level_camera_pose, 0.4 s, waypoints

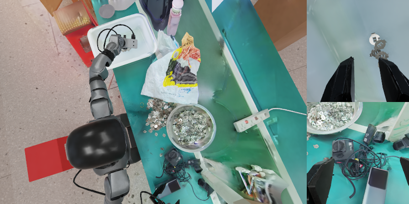R 75 662 -276, 62 59 52, 64 1 -77, 80. L -169 803 509, 12 88 45, -7 46 -88, 28. Camera 875, 0 98 18, 100 0 0
R519666181562559552564501423080 L458701377512588545493546412028

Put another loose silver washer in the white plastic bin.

L486681361530592526468535412027
